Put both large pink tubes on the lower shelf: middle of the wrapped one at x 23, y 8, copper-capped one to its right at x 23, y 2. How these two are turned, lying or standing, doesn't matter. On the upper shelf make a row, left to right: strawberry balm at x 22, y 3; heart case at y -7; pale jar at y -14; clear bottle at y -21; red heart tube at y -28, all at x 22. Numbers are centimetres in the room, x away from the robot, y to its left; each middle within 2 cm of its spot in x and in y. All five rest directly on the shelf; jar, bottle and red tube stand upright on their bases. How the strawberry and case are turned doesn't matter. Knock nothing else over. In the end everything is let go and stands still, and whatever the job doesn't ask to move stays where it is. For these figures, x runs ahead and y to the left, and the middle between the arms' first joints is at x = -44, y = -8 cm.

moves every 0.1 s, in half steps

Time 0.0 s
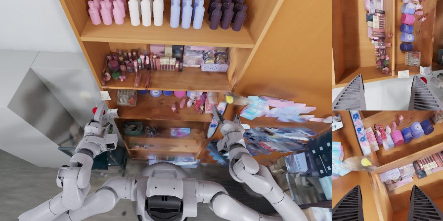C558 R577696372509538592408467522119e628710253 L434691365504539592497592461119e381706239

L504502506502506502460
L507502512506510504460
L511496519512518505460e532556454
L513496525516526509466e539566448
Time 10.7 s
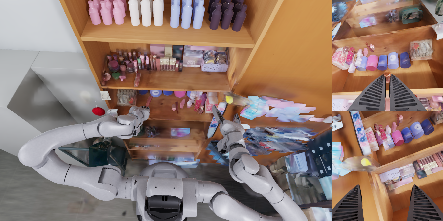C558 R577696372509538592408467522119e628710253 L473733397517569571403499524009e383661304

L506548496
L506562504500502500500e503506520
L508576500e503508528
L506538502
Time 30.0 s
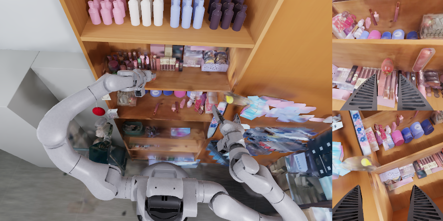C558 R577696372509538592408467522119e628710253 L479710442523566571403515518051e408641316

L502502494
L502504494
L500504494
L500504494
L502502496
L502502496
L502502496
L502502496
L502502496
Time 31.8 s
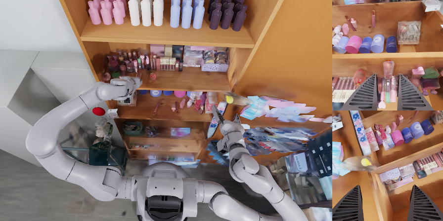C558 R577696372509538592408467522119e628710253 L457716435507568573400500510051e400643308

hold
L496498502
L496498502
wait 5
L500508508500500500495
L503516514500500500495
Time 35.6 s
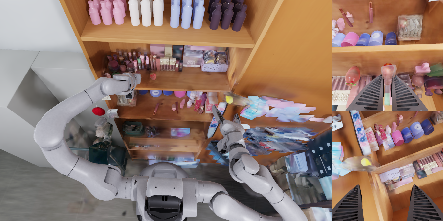C558 R577696372509538592408467522119e628710253 L457718445506567574400499510018e404642315

hold
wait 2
L503494480
L502488464498500498500
L503484444496498500500
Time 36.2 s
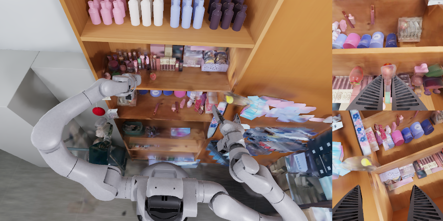C558 R577696372509538592408467522119e628710253 L457716440506568573400499509018e403642312

L503484432
L505484434
L505490434498500498500
L505498430
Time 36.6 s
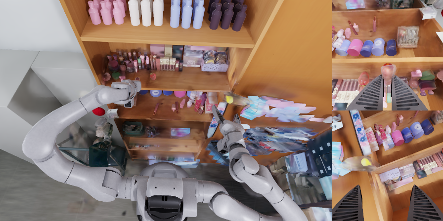C558 R577696372509538592408467522119e628710253 L458715426505569572400499509018e399642304

L504502428498498500500
L504500456
L502518464498500498500
L502542456
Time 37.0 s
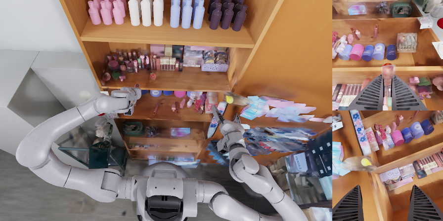C558 R577696372509538592408467522119e628710253 L458718416505571571400499508018e395644299

L507550446498502498500
L505526470
L503532486500504500500e494504492
L502556490e492508500
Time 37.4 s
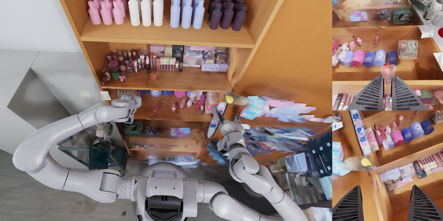C558 R577696372509538592408467522119e628710253 L459727409506572569400499509018e392647297

L507566486502506500500
L508540492
L508544498
L504560504500504500500
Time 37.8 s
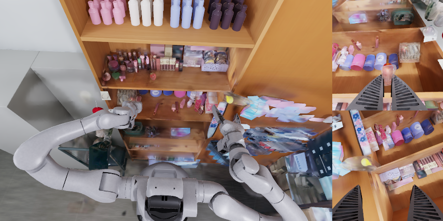C558 R577696372509538592408467522119e628710253 L459737408507571570401498512018e389651299

L506576500498506498500
L506550500
L508548500500504498500
L506562504
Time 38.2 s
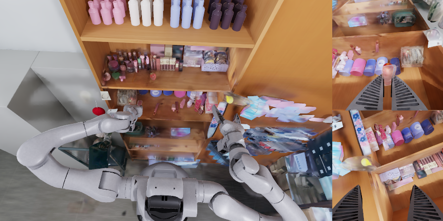C558 R577696372509538592408467522119e628710253 L459749409509571570401499515018e387656304

L508576502498504498500
L506550500e483540529
L506552504498504500500e484544531
L504568506500506500500
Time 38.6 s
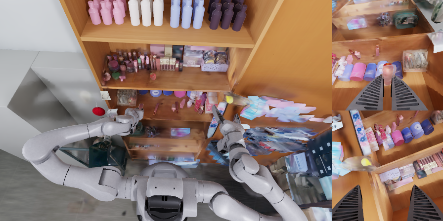C558 R577696372509538592408467522119e628710253 L460760410511571570402498517018e385662310

L504582506
L508552502
L506554508498502498500
L509562518e504530542
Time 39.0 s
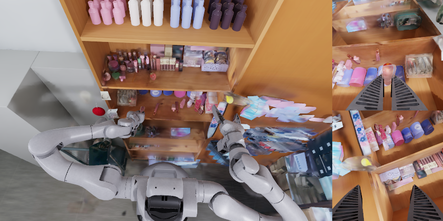C558 R577696372509538592408467522119e628710253 L461771413513571570402499519018e385667317

L505576520498504500500e507536552
L500556510
L503550518
L510552536502502498500
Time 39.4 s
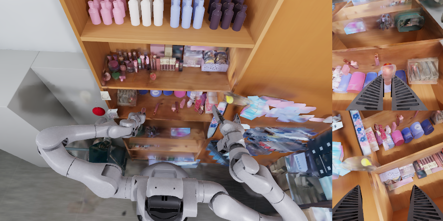C558 R577696372509538592408467522119e628710253 L462781417514571569402499521018e387671325

L510568536e523534559
L505548520e512530537
L505550522500500500500
L512550541
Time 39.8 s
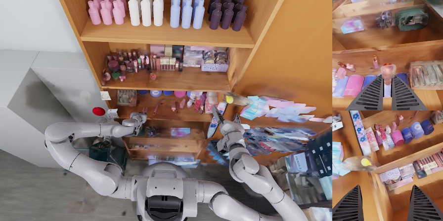C558 R577696372509538592408467522119e628710253 L463791423515570570402500521018e391676334

L512560547
L507542530
L508536534502500500500
L512538549
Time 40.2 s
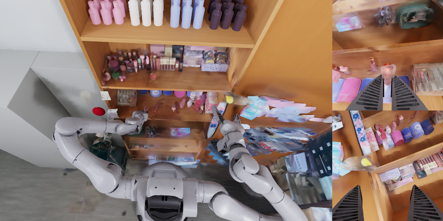C558 R577696372509538592408467522119e628710253 L465799432515569571402499521018e397679343

L515546557504500500500
L510534534
L510534534
L514532549502498498500
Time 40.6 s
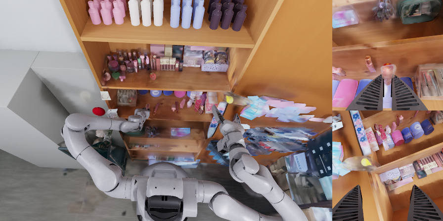C558 R577696372509538592408467522119e628710253 L467805441514568572402499520018e404683350

L512534549
L509528530
L507524522
L507524520
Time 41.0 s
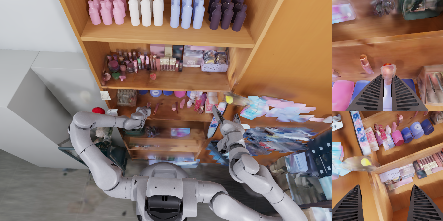C558 R577696372509538592408467522119e628710253 L468810448514568572402499520018e409687354

L505524518
L505520516
L505516512
L504514508
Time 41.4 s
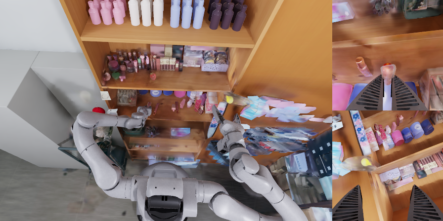C558 R577696372509538592408467522119e628710253 L469813450514568572402499520018e411690356

L504512506
L504512506502500500500
L504510508
L504510508
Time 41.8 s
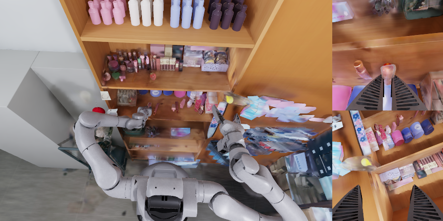C558 R577696372509538592408467522119e628710253 L469816451513568572402499519018e413691357

L502506508
L504502504
L504500502
hold
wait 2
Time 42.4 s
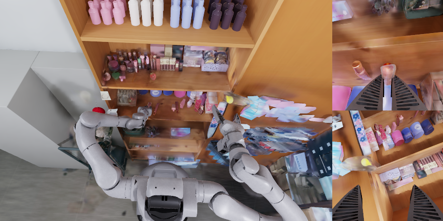C558 R577696372509538592408467522119e628710253 L469816452513567573402499519018e413692358

L502500502500500498527
L502500500500500498527
L500498500500500500516
hold
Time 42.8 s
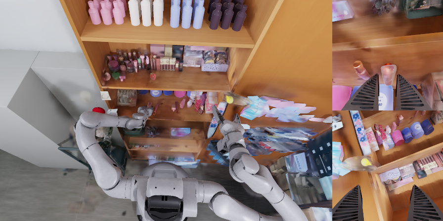C558 R577696372509538592408467522119e628710253 L470816452514567573402499520043e413692358

hold
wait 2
L495490488
L495478474
L486460453500498500500
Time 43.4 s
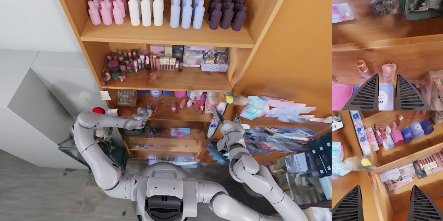C558 R577696372509538592408467522119e628710253 L469814448514568572402499519043e410690356

L481444437
L474434427498492500500
L470432423498488500500
L468436417496488500500
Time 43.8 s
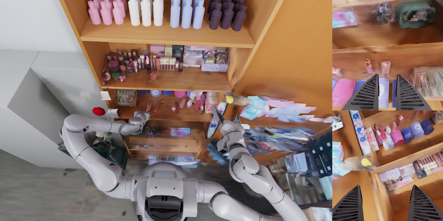C558 R577696372509538592408467522119e628710253 L464802432509569572401499514043e401682347

L466436416496486498500
L468442425496486498500
L471450433496488500500
L484470463498494500500
